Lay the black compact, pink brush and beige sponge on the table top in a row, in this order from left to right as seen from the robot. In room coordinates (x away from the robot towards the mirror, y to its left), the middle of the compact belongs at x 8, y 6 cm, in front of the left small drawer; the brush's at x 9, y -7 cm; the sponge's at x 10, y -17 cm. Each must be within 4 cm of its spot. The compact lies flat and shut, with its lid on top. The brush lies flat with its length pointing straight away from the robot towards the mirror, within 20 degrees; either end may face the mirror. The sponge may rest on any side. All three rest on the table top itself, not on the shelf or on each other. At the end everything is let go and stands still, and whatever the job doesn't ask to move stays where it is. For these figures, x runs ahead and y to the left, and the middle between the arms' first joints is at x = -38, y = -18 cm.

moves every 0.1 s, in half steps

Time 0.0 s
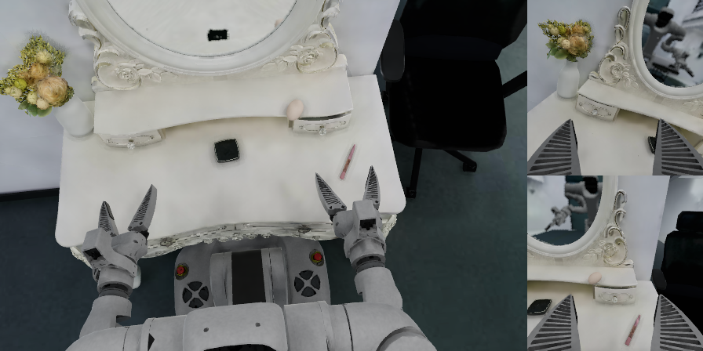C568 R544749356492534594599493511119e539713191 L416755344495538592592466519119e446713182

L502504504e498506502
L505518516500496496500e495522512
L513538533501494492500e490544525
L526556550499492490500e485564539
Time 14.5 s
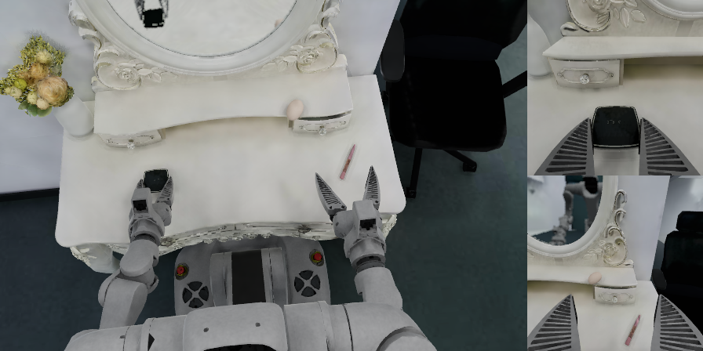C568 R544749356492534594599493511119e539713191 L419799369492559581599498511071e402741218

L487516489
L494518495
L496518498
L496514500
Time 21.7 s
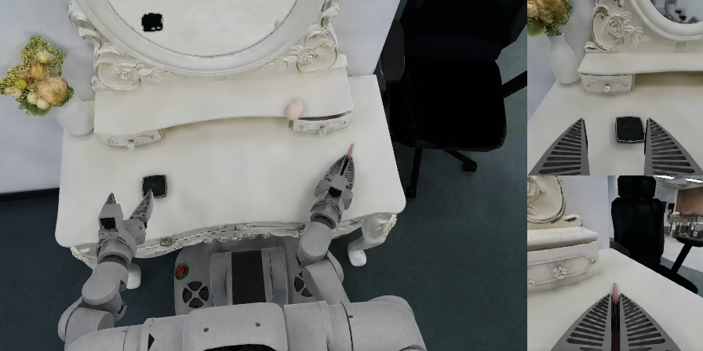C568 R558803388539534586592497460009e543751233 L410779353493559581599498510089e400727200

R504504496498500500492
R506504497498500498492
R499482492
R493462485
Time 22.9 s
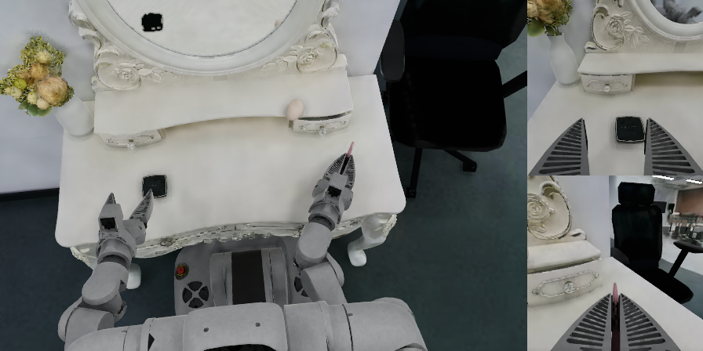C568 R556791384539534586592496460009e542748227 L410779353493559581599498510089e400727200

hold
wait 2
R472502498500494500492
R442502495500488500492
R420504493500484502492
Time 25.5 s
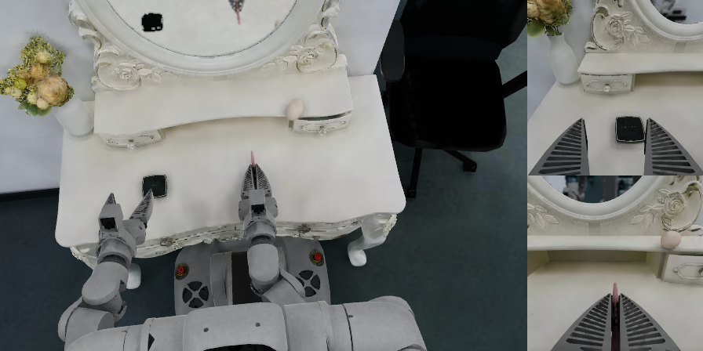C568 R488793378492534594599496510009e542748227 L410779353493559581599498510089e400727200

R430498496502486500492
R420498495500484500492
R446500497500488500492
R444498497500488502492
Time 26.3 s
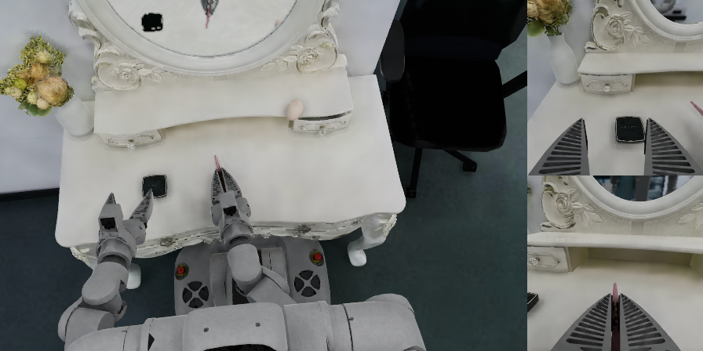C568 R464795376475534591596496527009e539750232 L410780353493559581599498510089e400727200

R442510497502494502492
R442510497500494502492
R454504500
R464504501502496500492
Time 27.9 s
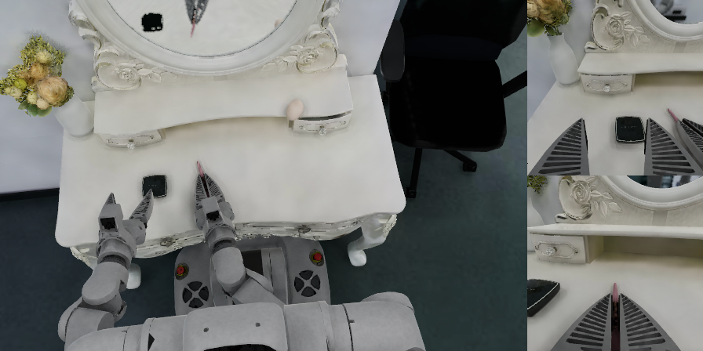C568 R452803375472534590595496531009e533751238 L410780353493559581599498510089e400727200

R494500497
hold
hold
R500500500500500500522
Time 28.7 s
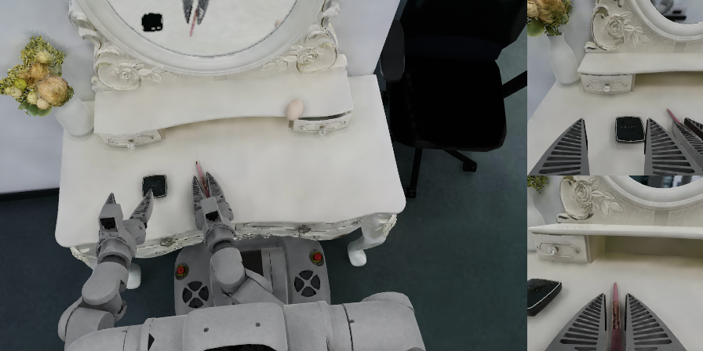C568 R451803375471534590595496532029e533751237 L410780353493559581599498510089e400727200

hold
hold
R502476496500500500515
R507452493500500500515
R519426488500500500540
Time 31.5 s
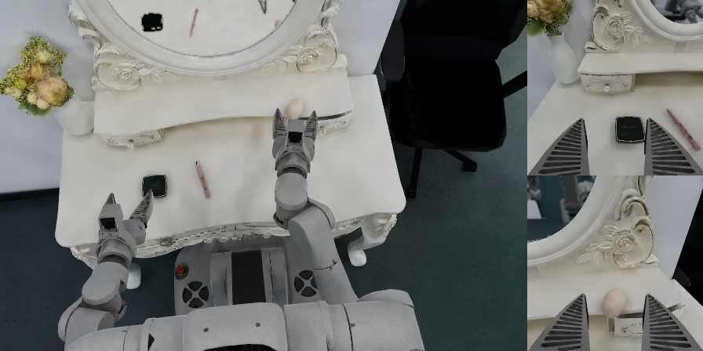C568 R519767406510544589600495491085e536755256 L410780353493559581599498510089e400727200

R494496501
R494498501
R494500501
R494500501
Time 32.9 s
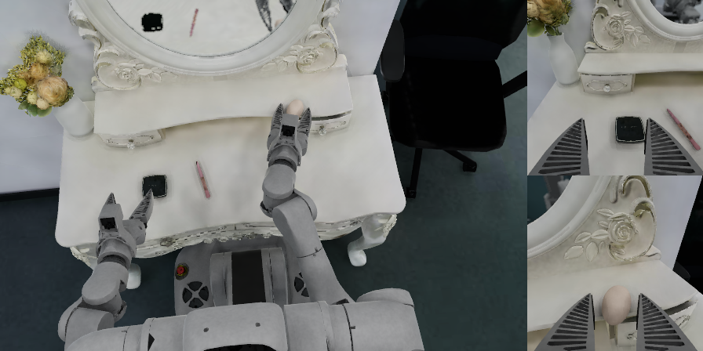C568 R519777415518544588598497482065e529754260 L410780353493559581599498510089e400727200

R503518514500502500495
R505510509
R505500507502502500489
R508498505502500500495
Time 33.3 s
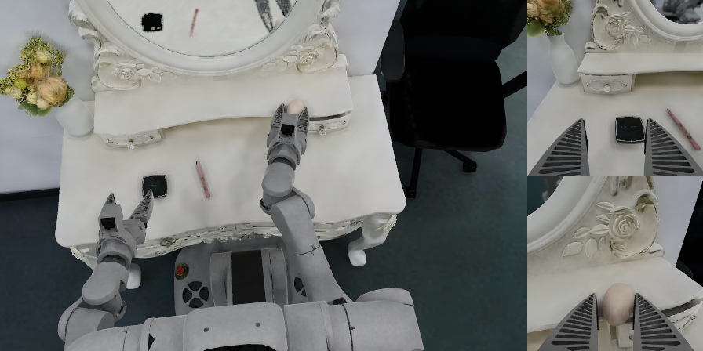C568 R519779417518544588598497482053e527754261 L410780353493559581599498510089e400727200

R506498503500500498489
R504498498500500498489
R502498498500500498489
R502500498500500498489
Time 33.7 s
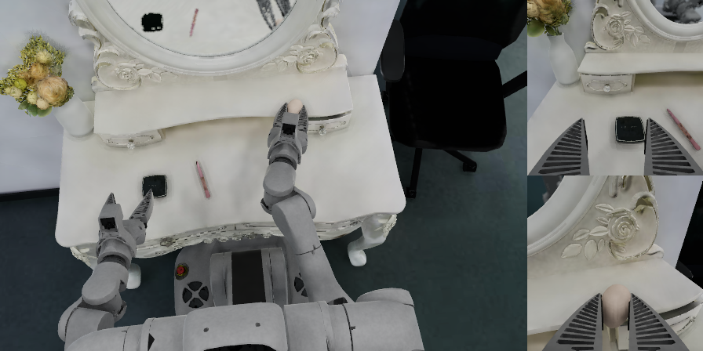C568 R519779417518544588598497482037e528754261 L410780353493559581599498510089e400727200

R502502498500500498489
R502502498500500500489
R500500498500500500495
R500500500500500500495
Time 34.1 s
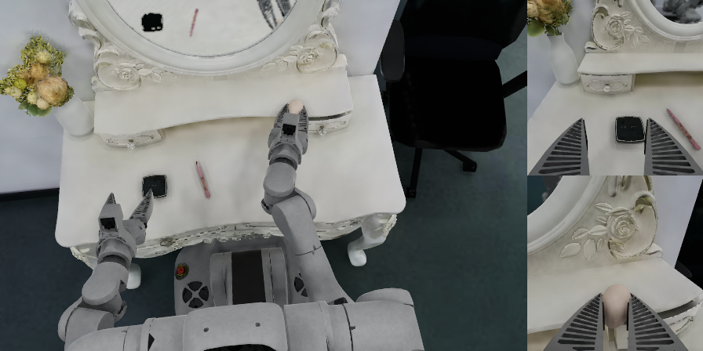C568 R519779417518544588598497482035e528754261 L410780353493559581599498510089e400727200

R495482491500500500495
R492466481500500500505
R487452471
R485446467
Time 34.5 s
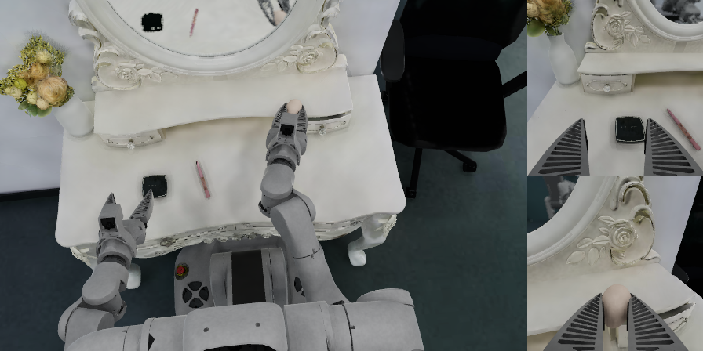C568 R518772413518543588598496482035e527754259 L410780353493559581599498510089e400727200

R490466479e479494486
R497490492e485496493
R496504498
hold
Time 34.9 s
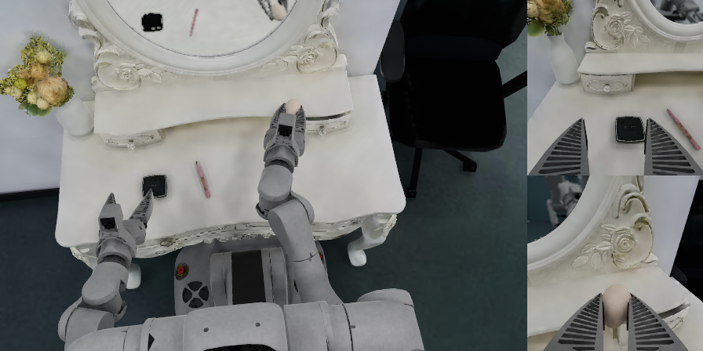C568 R517769411518543588598497482035e525753257 L410780353493559581599498510089e400727200

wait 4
R486504481500494500500
R467510461500488500500
R450516447500484500500
R449516445500482500500
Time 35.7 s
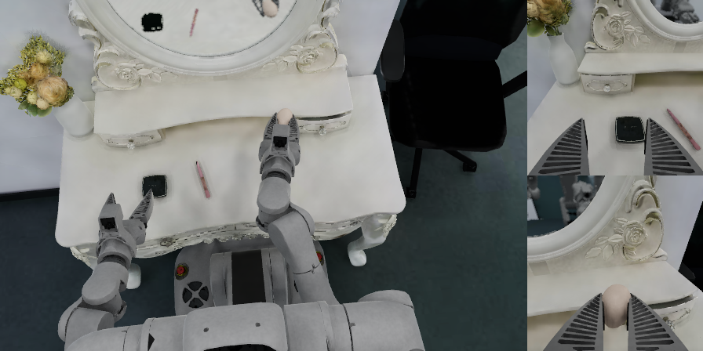C568 R510771404510544589599496490035e528753251 L410780353493559581599498510089e400727200

R450514447500482500500
R450518449500482500500
R446524453500482500500
R446526455502484500500
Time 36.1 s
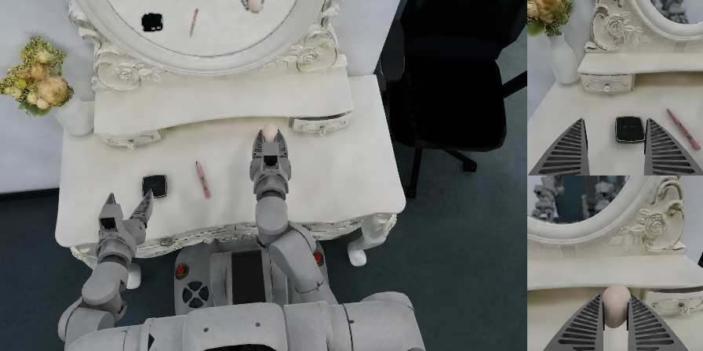C568 R500775395500544590600496502035e535753243 L410780353493559581599498510089e400727200

R445530459502484500500
R445538463500482500500
R447538465500482500500
R447540467500482500500
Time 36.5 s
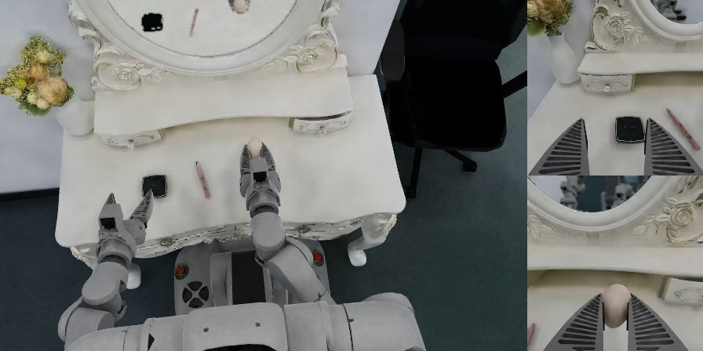C568 R489782388489544589599496514035e541752238 L410780353493559581599498510089e400727200

R447544469500482500500
R448544471500482500500
R454546476500486502500
R462544481502488502500
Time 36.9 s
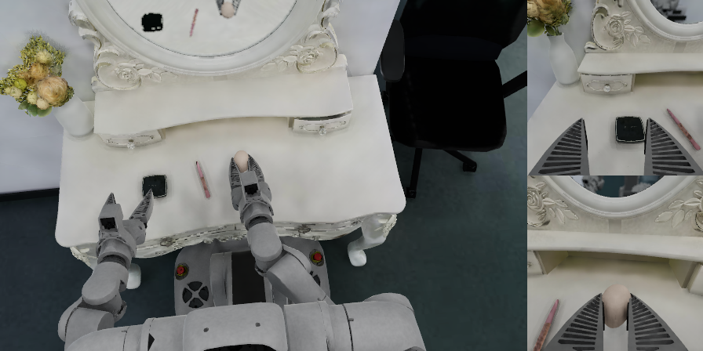C568 R479791383479544587597497525035e545752237 L410780353493559581599498510089e400727200

R469538483502490500500
R475530486500492500500
R479522490500494500500
R486516497
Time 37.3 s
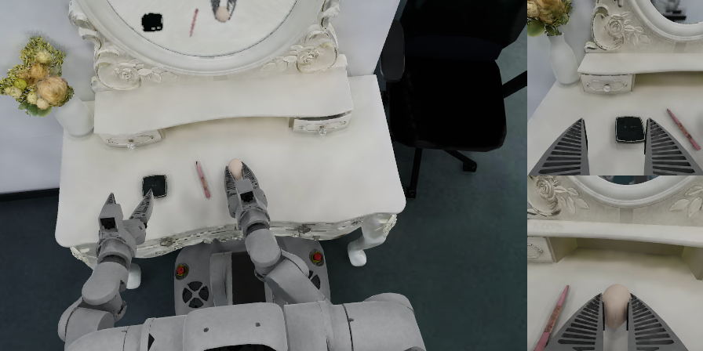C568 R476798380475544586595496529035e547752237 L410780353493559581599498510089e400727200

R492514499
R492512499
R492508499
R494506501
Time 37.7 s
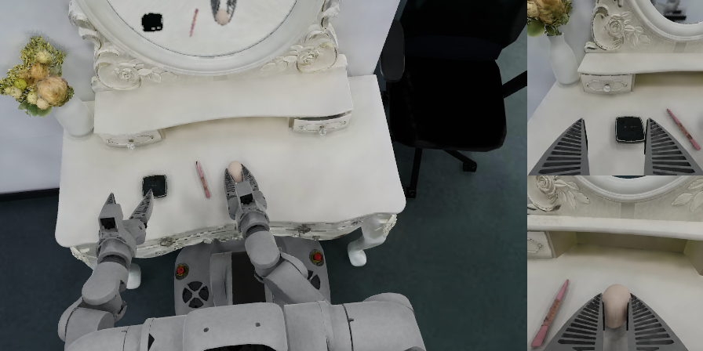C568 R475801380475544586595496530035e547752237 L410780353493559581599498510089e400727200

R492506501
R492506501
R492504501
R494500501
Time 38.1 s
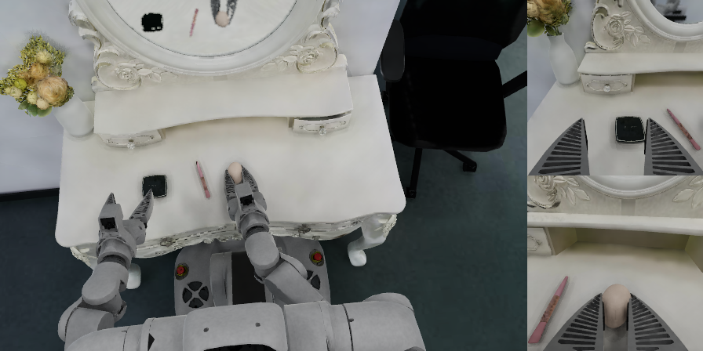C568 R475803380475544586595496530035e547752237 L410780353493559581599498510089e400727200

R494496501
R494494499
R494494499
R494494501
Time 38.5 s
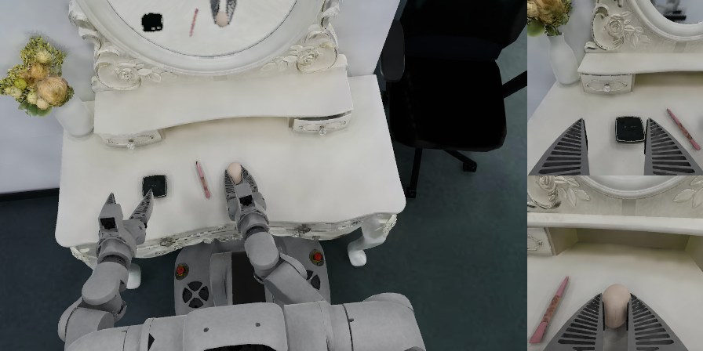C568 R475803380475544586595496530035e547752237 L410780353493559581599498510089e400727200

R496496502
R498496500
R498498500
hold
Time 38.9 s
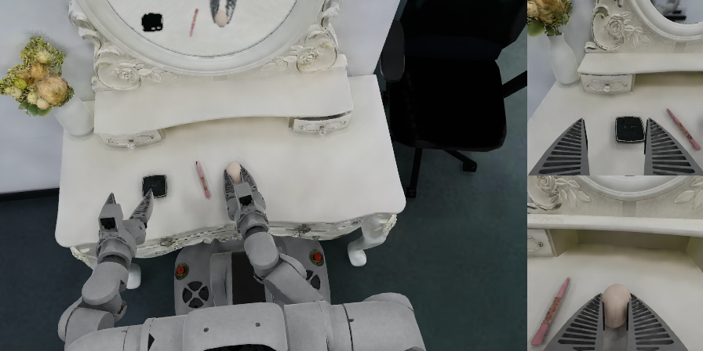C568 R474803380475544586595496530035e547752237 L410780353493559581599498510089e400727200

R500500500500500500527
R500500500500500500527
R500500500500500500517
hold
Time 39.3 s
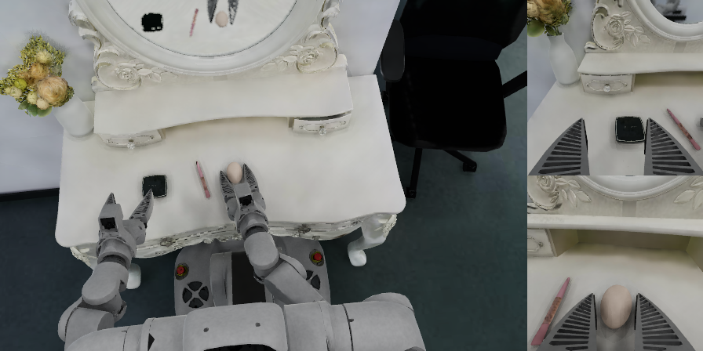C568 R474803380475544586595496530060e547752237 L410780353493559581599498510089e400727200

hold
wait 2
R503480492
R505458484
R521444470
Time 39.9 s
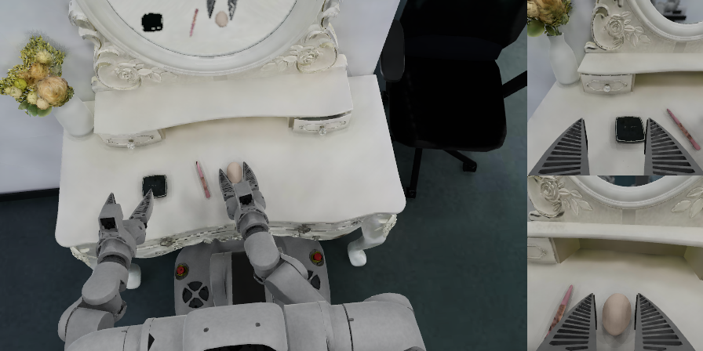C568 R474796378474543587595497530060e548752235 L410780353493559581599498510089e400727200

R531436463
R548434460
R554438459
R558446457
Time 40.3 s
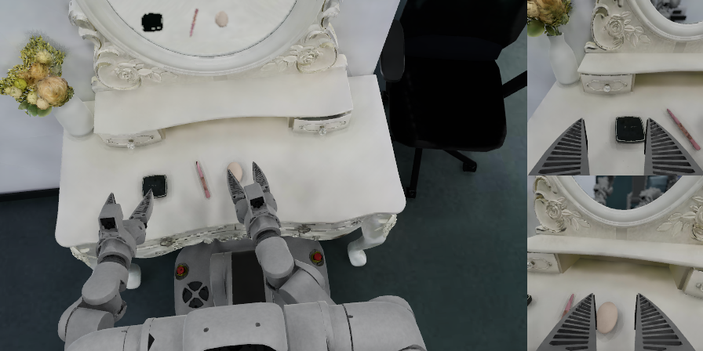C568 R483781372474542587595496530060e554748228 L410780353493559581599498510089e400727200

R562448457
R539474471
R512500483
R503510492
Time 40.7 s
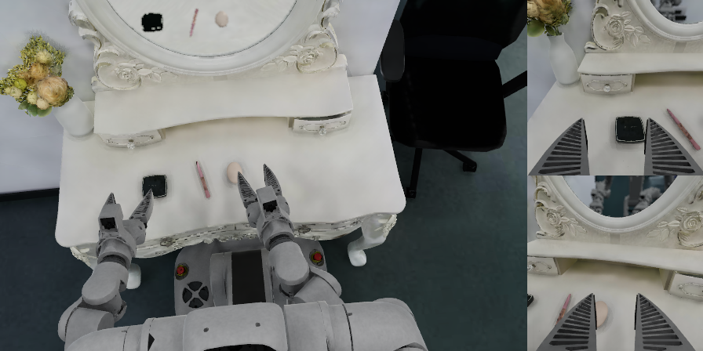C568 R489775368475543587595496530060e559745224 L410780353493559581599498510089e400727200

R502508496
R502508496
R502508496
R502506498
hold
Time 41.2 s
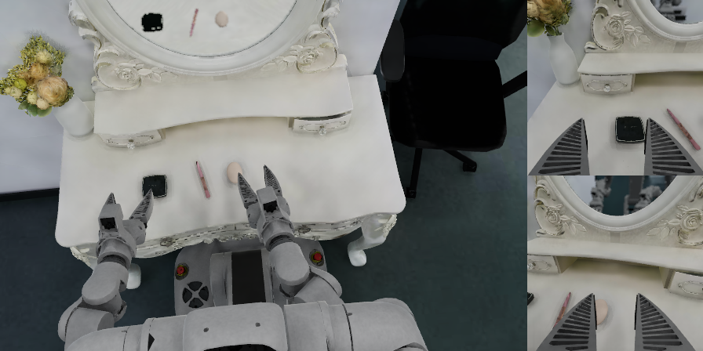C568 R489776367475544586595496530060e559745224 L410780353493559581599498510089e400727200

hold
hold
hold
hold
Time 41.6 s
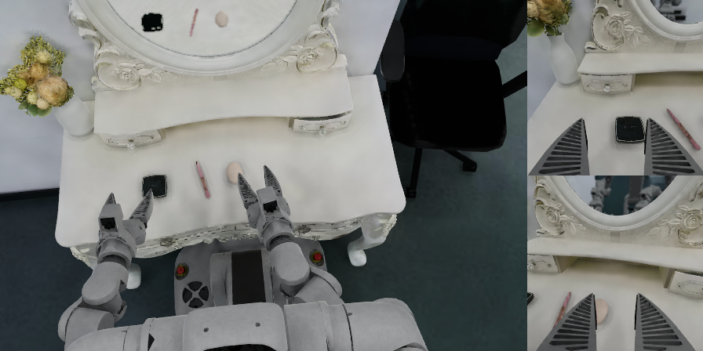C568 R489776367475544586595496530060e559745224 L410780353493559581599498510089e400727200

hold
hold
hold
hold
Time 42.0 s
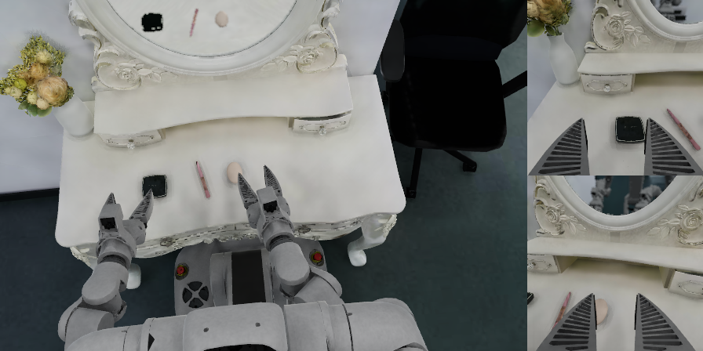C568 R489776367475544586595496530060e559745224 L410780353493559581599498510089e400727200

hold
hold
hold
hold
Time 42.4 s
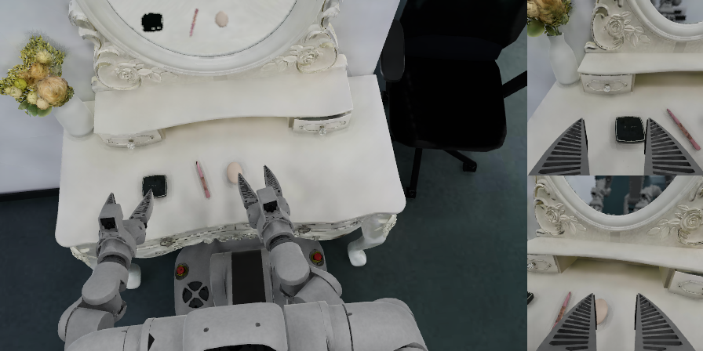C568 R489776367475544586595496530060e559745224 L410780353493559581599498510089e400727200

done
